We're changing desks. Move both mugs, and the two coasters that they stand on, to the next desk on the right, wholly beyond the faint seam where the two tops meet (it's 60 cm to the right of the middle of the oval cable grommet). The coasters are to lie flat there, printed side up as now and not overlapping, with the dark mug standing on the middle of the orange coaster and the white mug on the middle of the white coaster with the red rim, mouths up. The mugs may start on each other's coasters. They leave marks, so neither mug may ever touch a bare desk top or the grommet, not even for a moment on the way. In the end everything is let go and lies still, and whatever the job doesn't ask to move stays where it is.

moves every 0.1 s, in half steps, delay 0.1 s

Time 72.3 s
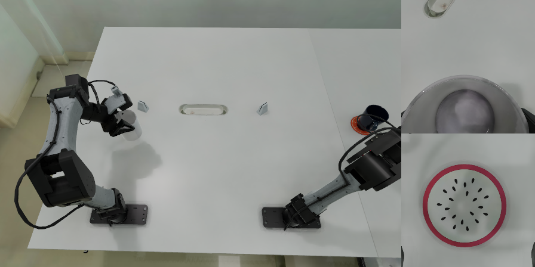C560 R674710344531594517551499414098 L437678364558576530548498412080

hold
hold
hold
hold
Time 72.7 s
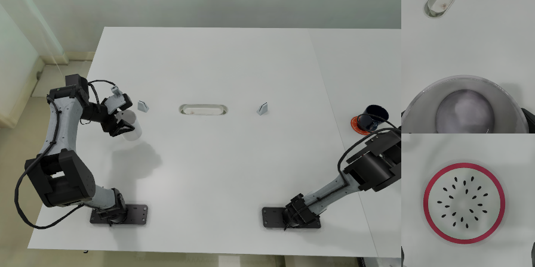C560 R674710344531594517551499414098 L437678364558576530548498412080

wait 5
R478498506506490500500 L522500500500506500500
R453494509513478501500 L546500499500512500500
R428490513519468501500 L569500499500516500500
R419478520526460500500 L578500499500518500500
R420472529530456499500 L577502500500516500500
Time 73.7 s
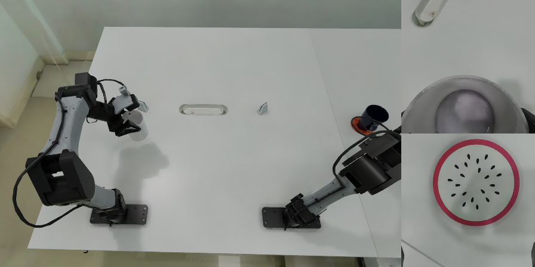C560 R666710343526594523558504418098 L445678364560576525540498409080

R418474532530452499500 L574502503501514503500
R414478533532452500500 L575504506501512503500
R410480531532450502500 L574504508501512503500
R408480530532450502500 L573504512501512503500
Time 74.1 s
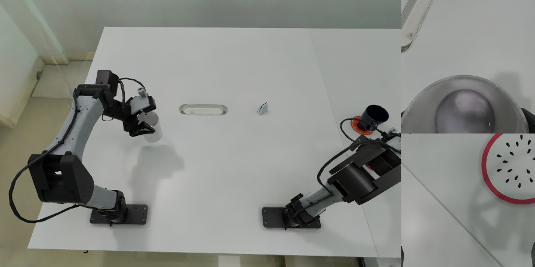C560 R653707345519590539572514432098 L458678362564575517529497404080

R408478532532450502500 L573504516501512503500
R404480531532450502500 L575500521505512504500
R403480528533450504500 L577494524507514503500
R398480529533450504500 L578492525508514501500
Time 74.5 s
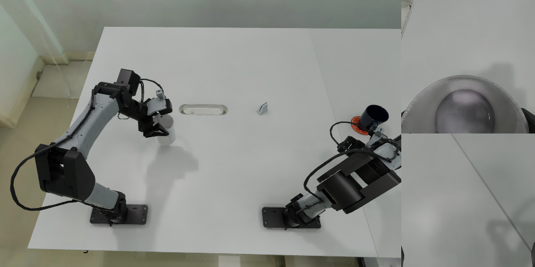C560 R641705347509584554584523451098 L471679360564576507518495402080

R394480529532448506500 L578494525508514501500
R388482527532448506500 L579496523508512501500
R387480524531448508500 L580496521508514501500
R386480522531448508500 L582494522508514501500
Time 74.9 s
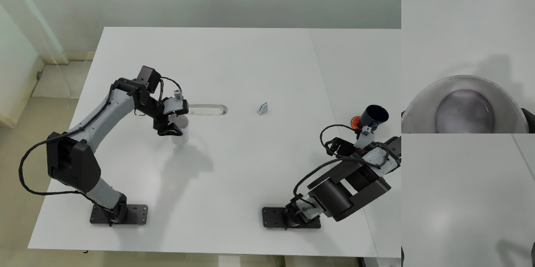C560 R627702350495576565592529473098 L484680360565576500506495400080

R386480522530448510500 L584494522508514501500
R385480519530448510500 L584494522509514499500
R386480517530448510500 L583494520507514498500
R385480515530450510500 L583494520507514498500
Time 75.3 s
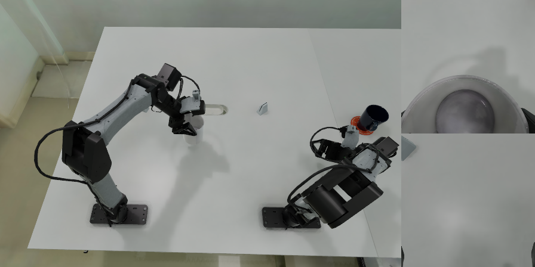C560 R613700353478567571595532498098 L498680360564576493495495400080

R385478513530450510500 L585494519506516500500
R386478511530450512500 L583496513506516500500
R390476512530452512500 L581498508504516501500
R390478510530452512500 L549502507504510501500
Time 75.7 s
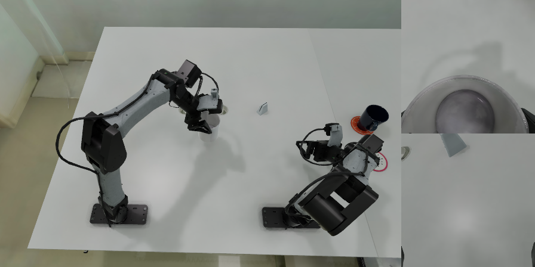C560 R598697355461558571591532524098 L511679362564576488485497401080

R391478509532454513500 L523502507
R395474510532454511500 L502502507
R397474511532454511500 L498498510
R401472512534454511500 L500498511
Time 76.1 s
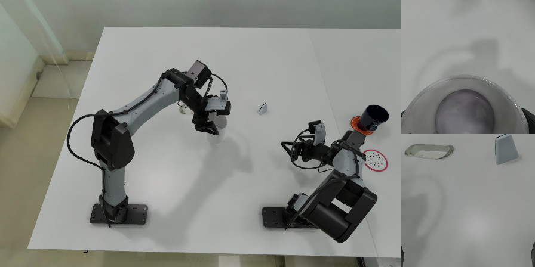C560 R582696356443549566582531548098 L516679361563576485481496402080

R402472509532456511500 L499498513
R404472509532456513500 L499498513
R404470509532456513500 L500498511
R406472510530458512500 L500500511
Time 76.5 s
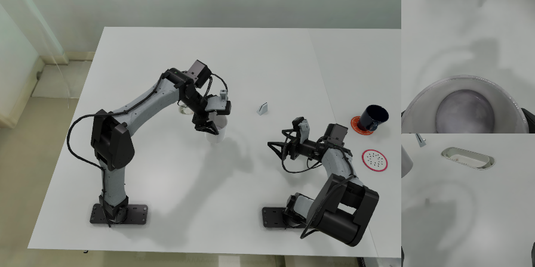C560 R568693358428539557568524569098 L516679361563576485481497402080

R406476508527458513500 L501502509
R406478508527458513500 L500502506
R408478509525458512500
R436482505519468512500
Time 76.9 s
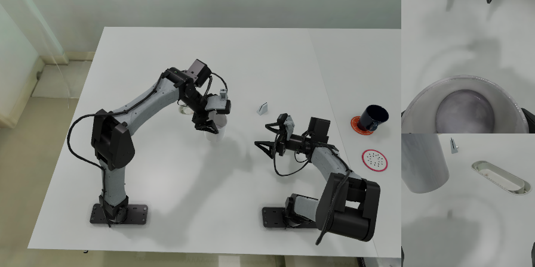C560 R553691359416530545550516585098 L516679362563576486481498402080

R443482503517472511500
R445480502518472509500
R439480502518470509500
R454482501514476508500
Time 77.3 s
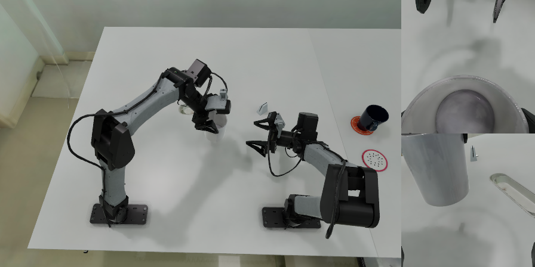C560 R544690360410525535538510592098 L516679362563576487481498402080

R464480505514480508500
R466478504514482508500
R465482501512482507500
R468482500510482506500
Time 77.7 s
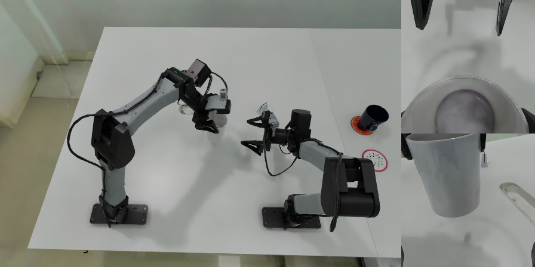C560 R539689361407522529531506595098 L516679362563576487481499402080

R470482501509484506500
R471484502509484506500
R470488499507484505500
R475490499507486505500
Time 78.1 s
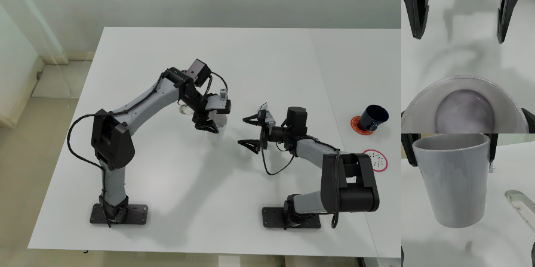C560 R536688361405521525526502597098 L516679362563576487481499402080

R480490496505488504500
R486490497504490506500
R488490497502490505500
R489492496502492505500
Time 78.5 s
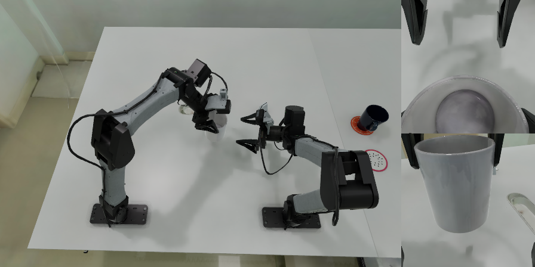C560 R535688361405520523524501597098 L516679362563576487481499402080

R489492496500492504500
R491494494501494503500
R494496498
hold
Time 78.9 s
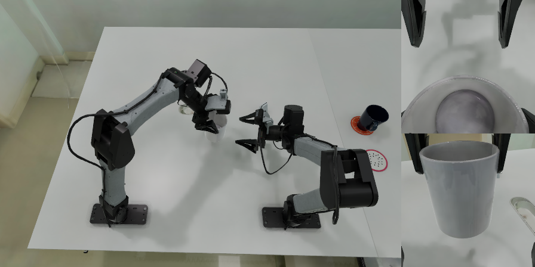C560 R533687361404518520521500598098 L516679362563576487481498402080

hold
hold
hold
R478504502
R455508504
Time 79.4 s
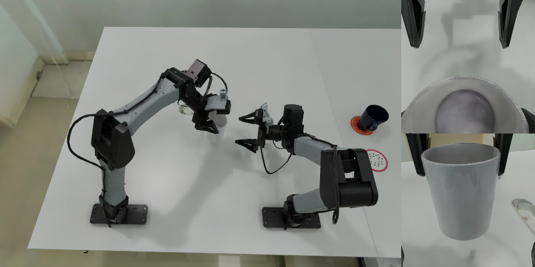C560 R533686361404518519520500598098 L516679362563576487481498402080

R441510509
R442516516499508497500
R451514519499512497500
R457512522501512498500
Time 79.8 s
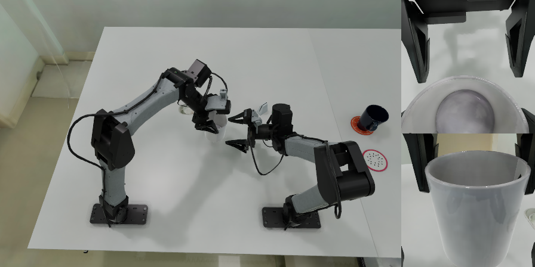C560 R522687360403517514514501599098 L516679362563576487481498402080

R463508524501514498500
R469506524501514498500
R475500525503514499500
R486496525503512499500
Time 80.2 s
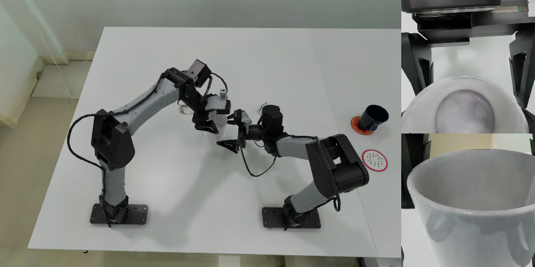C560 R515689361403518515515502599098 L516680362563576487481498402080

R489496523504510500500
R489498522504510500500
R486500518503508499500
R484500518503508499500
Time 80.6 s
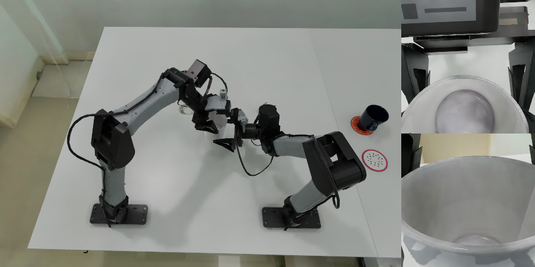C560 R513688362403518516516502599098 L516680362563576486481498402080

R486498520503510499500
R490498520503510499500
R495500517503510499500
R500500517503510499500
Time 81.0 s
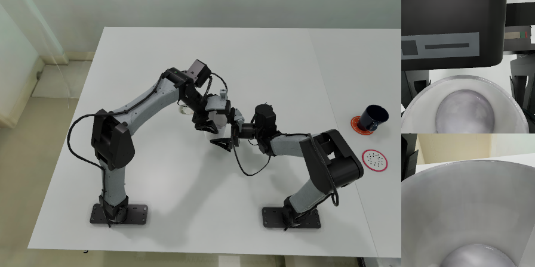C560 R510688362403518515516502599098 L516680362563576486481498402080

R502500516504508500500
R502500516504508500500
R503500514503508499494
R503498514503508499494
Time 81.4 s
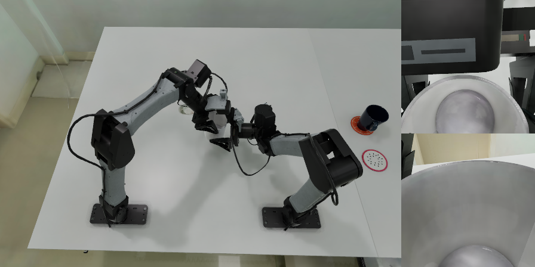C560 R510688363403518516517502599097 L516680362563576486481498402080

R504498512503508499488
R503498510503506499488
R502498505503504499488
R501498503502502501488
